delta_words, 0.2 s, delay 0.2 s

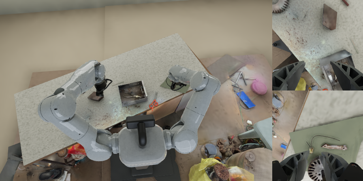R 314 1156 671, 27 94 22, -79 8 61, 26. L -240 980 509, 0 100 0, 18 0 98, 49. Camera 1235, -2 88 47, 100 2 0

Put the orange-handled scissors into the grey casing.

R left 94 down 13 near 40 tipnear 7 ccw 11 tipleft 6 open 1 L near 1 tipaway 0 open 1
